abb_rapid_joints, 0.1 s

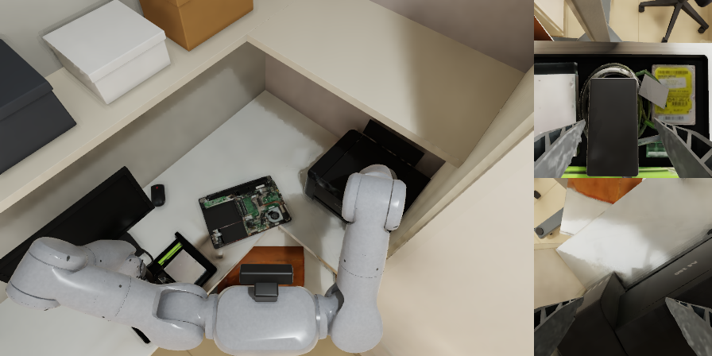R joints -127 88 67 -107 69 -27 29, 355 -322 191, 0 0 -100, 98 22 0, 82. L joints -75 -41 137 -125 9 -22 -17, 131 383 85, -13 -17 -98, -76 65 -1, 69. Camera -105 8 1260, 51 -1 -86, 0 -100 1
T_ROB_R: MoveAbsJ [-127.5,87.9,67.5,-107.1,69.5,-27.3,29.2], vmax, fine, tool0;
T_ROB_R: g_MoveTo 81.9;
T_ROB_L: MoveAbsJ [-75.3,-40.6,137.4,-125.4,8.6,-22.4,-16.9], vmax, fine, tool0;
T_ROB_L: g_MoveTo 68.5;

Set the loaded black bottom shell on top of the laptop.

T_ROB_R: g_MoveTo 82.5;
T_ROB_L: MoveAbsJ [-76.7,-47.8,149.2,-126.4,17.7,-20.7,-3.9], vmax, fine, tool0;
T_ROB_L: g_MoveTo 28.6;
